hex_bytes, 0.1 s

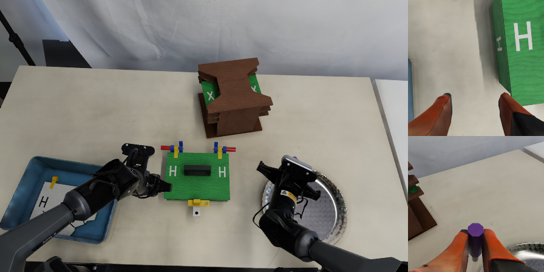R 254 701 287, 38 40 83, 89 8 -45, 12. L -141 745 239, 6 96 26, 99 -2 -15, 39. Camera 878, 2 89 46, 100 -2 0

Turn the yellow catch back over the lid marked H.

800800800800800800FFF80D8A37D87DC7DB7CE992
